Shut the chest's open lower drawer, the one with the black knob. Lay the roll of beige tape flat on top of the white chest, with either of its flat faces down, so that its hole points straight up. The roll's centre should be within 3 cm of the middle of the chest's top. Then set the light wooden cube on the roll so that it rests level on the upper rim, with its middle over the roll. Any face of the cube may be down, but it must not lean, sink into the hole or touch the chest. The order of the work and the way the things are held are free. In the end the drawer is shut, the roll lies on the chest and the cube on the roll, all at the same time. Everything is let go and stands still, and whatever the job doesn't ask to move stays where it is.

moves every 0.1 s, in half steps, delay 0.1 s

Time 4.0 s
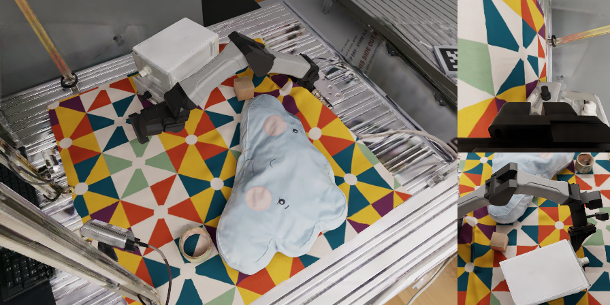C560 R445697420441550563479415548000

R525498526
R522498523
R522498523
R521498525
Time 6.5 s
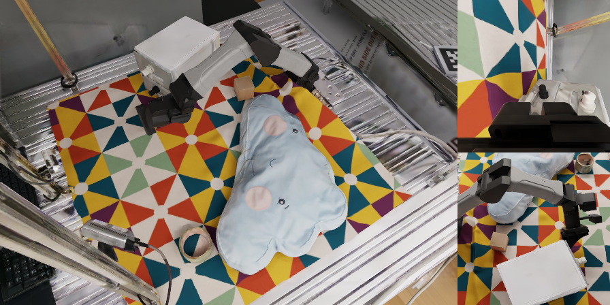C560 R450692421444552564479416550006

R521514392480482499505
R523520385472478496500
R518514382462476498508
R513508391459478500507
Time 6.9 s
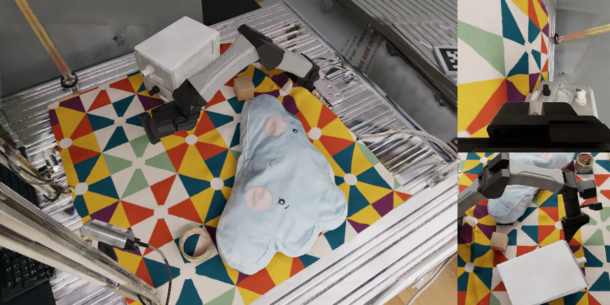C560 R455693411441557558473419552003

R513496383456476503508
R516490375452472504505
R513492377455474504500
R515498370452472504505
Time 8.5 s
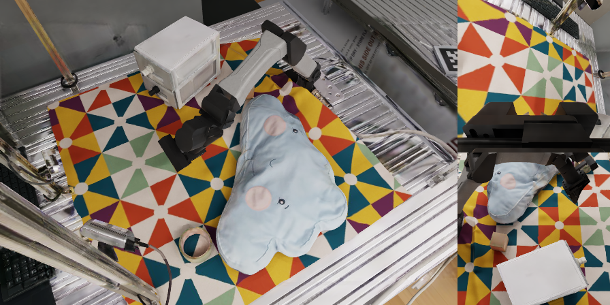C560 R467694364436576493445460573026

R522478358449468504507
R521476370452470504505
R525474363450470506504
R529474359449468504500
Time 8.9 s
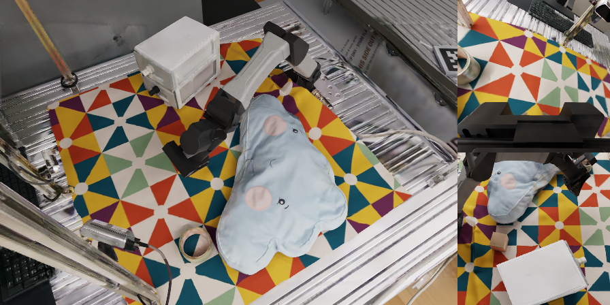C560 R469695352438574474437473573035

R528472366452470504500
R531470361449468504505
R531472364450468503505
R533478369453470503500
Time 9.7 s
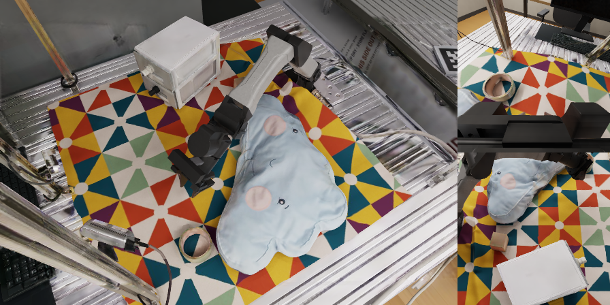C560 R473690333443563447427491567045

R526508414476480501500
R529516420480480499500
R528518424480482499500
R528514427480482499500
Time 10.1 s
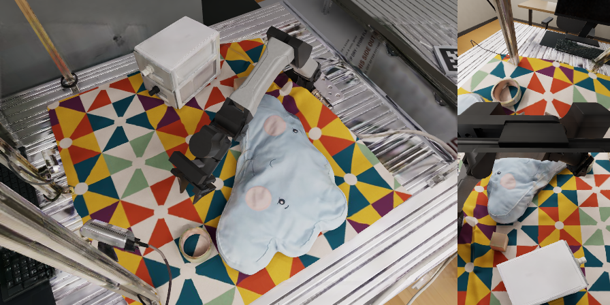C560 R474690328445559441424495565045

R525510427480482499500
R528510427480482499500
R527514433483484500500
R524512438486484500500
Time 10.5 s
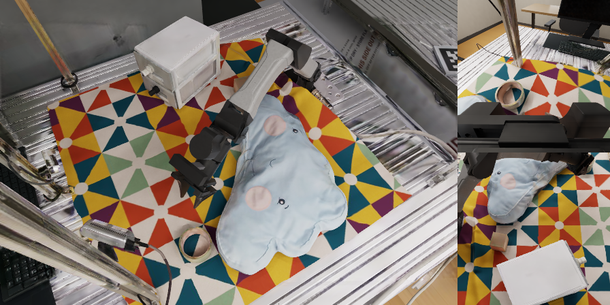C560 R474691325447557437423498564045

R523510443487486501500
R523508445487486501500
R521508447487488501500
R521508447487488501500
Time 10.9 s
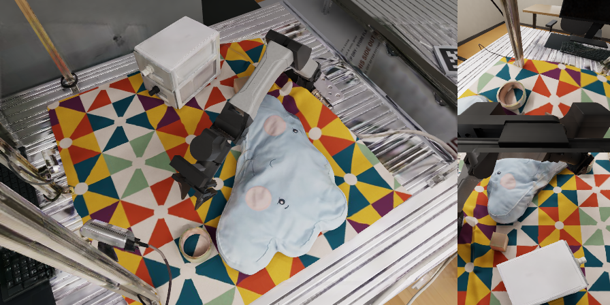C560 R475691324448556436422499563045

R518506455490490501500
R511498468493492501500
R499486482494496503500
R490478493493500504500
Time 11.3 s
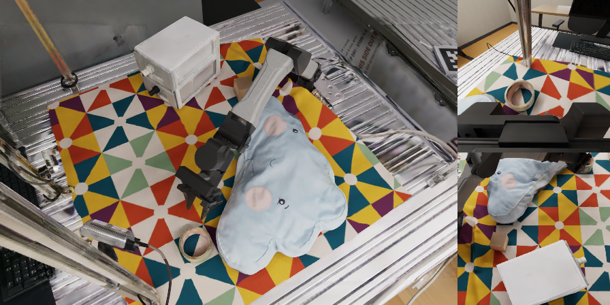C560 R478693318452555431419502558045

R489484500
R496496504
R500502508
R501502507
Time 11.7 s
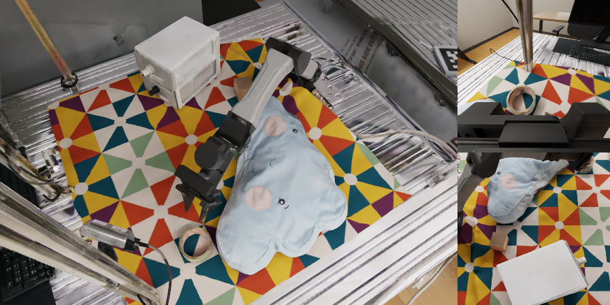C560 R478692317451553430419502558045

R501502507
R503502506
R503504506
R503504506
R503504506
R503502506
R501498504
R500494503
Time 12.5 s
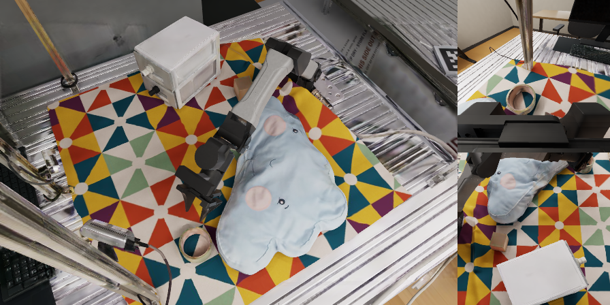C560 R478693318452554431419502558045

R499492501
R500492500
R491502484
R480512467
R472522450
R469544447
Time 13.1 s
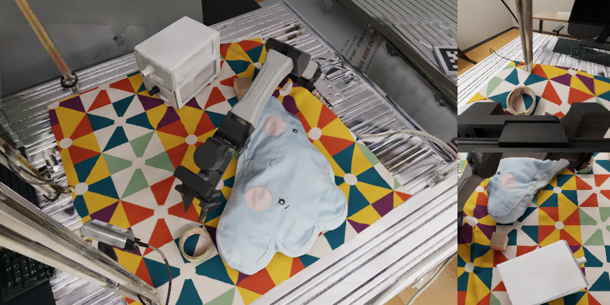C560 R475689313450550429419502558045

R480570461509500495500
R491576484512500492500
R495572489512500492500
R495560489509500495500
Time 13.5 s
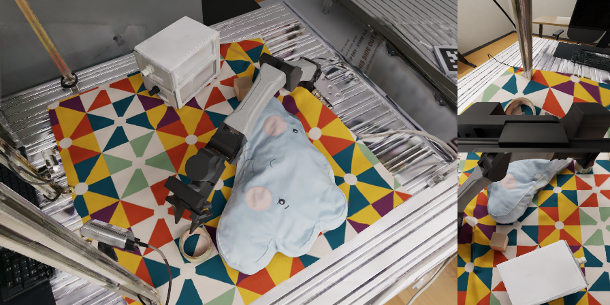C560 R472694309451551429419502558045

R491550481506500497500
R493546484506500497500
R496550487507500496500
R496552490507500496500
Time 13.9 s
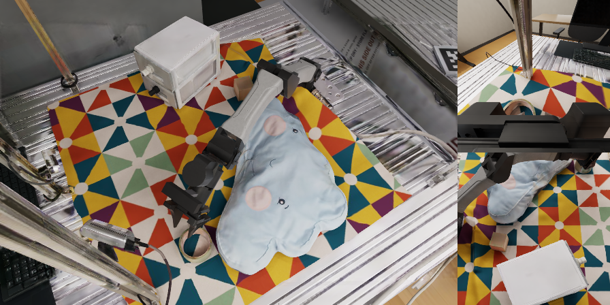C560 R470695307451550429419502558045

R496556490507500496500
R496558490507500496500
R497556491507500496500
R500550494507500496500
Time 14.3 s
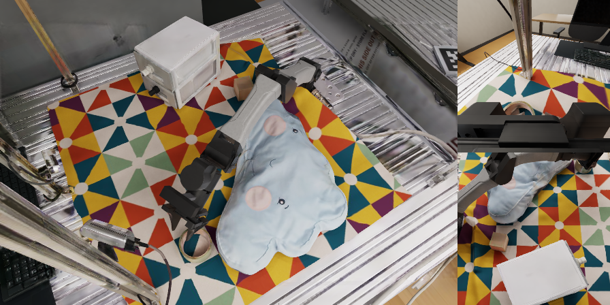C560 R469697305451551429419502558045

R503544497507500496500
R503540497506500497500
R502538496
R502540496
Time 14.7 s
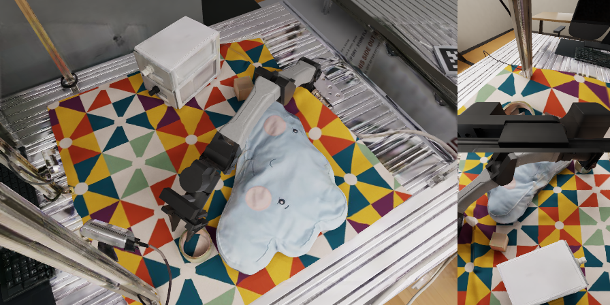C560 R469698305451551430419502558045

R503536497
R503528500
R503512500
R501498499
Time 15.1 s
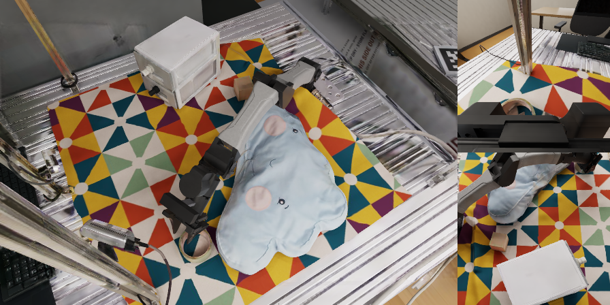C560 R469704305452554431419502558045

R500492497
R500492497
R499492499
R499492499
R499492499
R499492499
R499492499
R499492499
R499492499
R499494499499500501460
R499492499499500501460
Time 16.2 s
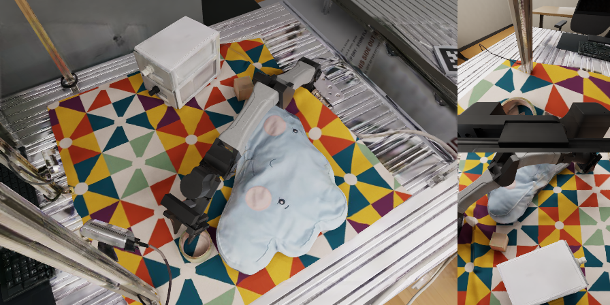C560 R470704305452554431419502558031

R499494499499500501468
R499496501500500500490
R499498501500500500492
R499496501500500500491
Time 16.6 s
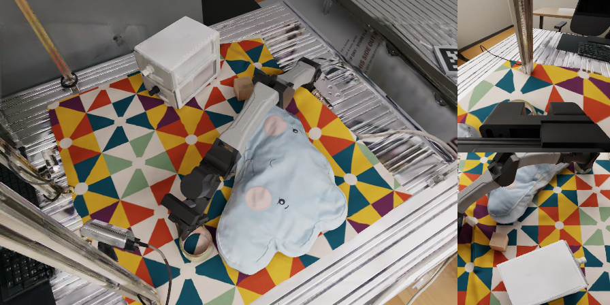C560 R469703305451554431419502558009

R499498501500500500491
R496470507500506500492
R493444513500510500491
R489404532500520500491
R486366546497526500491
R485366566496528501491
R485372577494526503492
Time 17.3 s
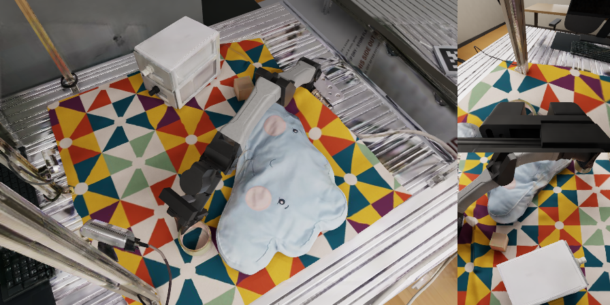C560 R469694309446556437424500565009

R488398589494524503491
R482440569496520501492
R478466570496520501491
R480474572496520501491
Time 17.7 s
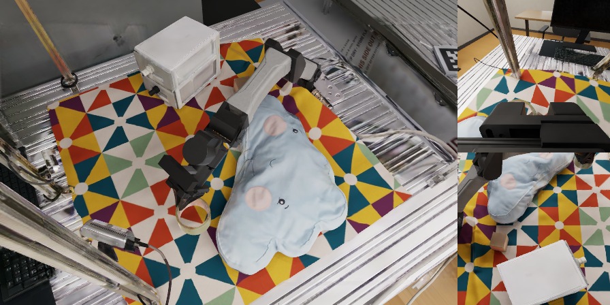C560 R468681320440555442430500572009

R488470586496520498492
R484452562491516503492
R479430559486518508491
R478424564486518511491
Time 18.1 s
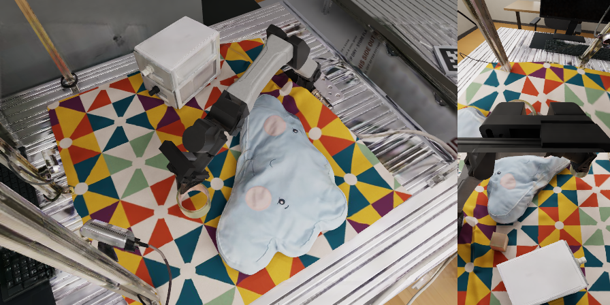C560 R468681332437558449436499577009

R486434579488520508491
R486448560491516505492
R481450562491518505491
R482454569491518505492
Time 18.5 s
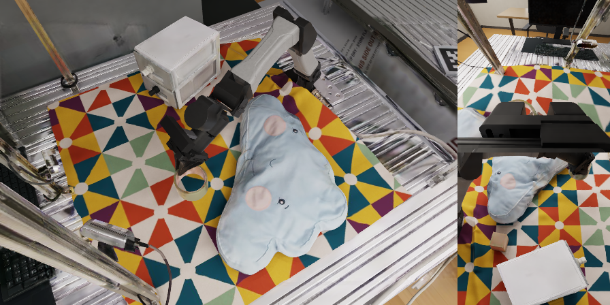C560 R467674343432556452442499581009

R489456585494520503491
R487458568493516504492
R484452567493518504491
R491456572494518503491
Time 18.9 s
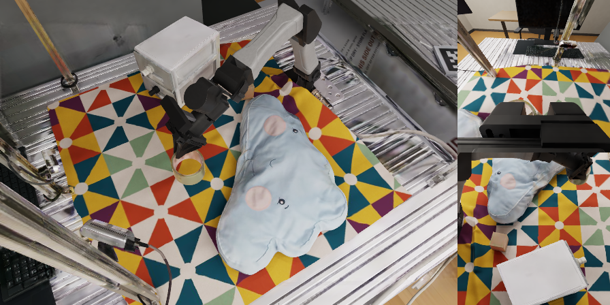C560 R466669355428555458449500586009

R495462585496520501491
R495470571497516500491
R495470576497516500492
R498472579497518500492
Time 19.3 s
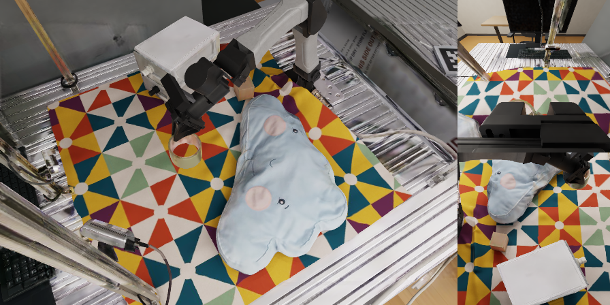C560 R465664364424553462455500589009

R502474592499520499491
R499476572499516499491
R498472574499516499491
R499474578499516499492
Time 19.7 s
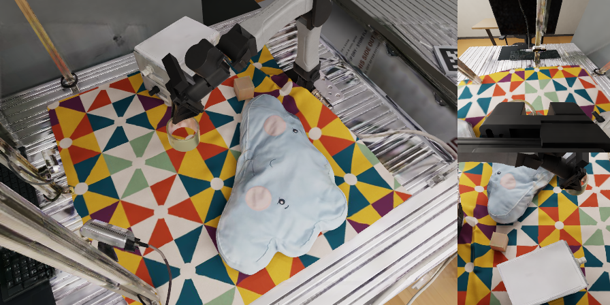C560 R464660375421552468462500593009

R503476591499518496491
R504482574499516496492
R504480574500516497491
R506482577500516497492
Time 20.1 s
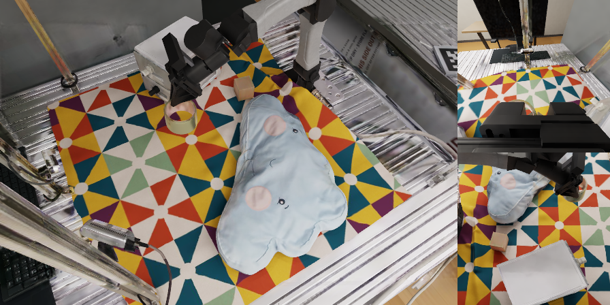C560 R463655387418552475471500596009

R507484589500518494492
R505488575500516494492
R503486576499516496492
R505486575499516496491
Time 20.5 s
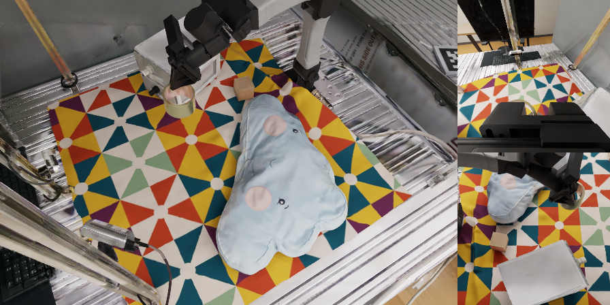C560 R462652398417552481478500598009

R507486587499520496492
R506488571499516496492
R508490572499514496492
R508492575499514496492
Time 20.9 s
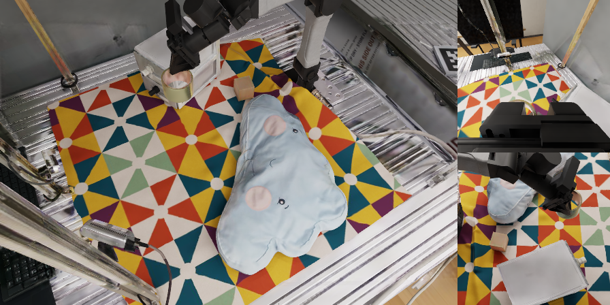C560 R462649409415552488487500599009

R506492588499516496492
R508494570499512496492
R508496567497508497492
R508500567499508496492
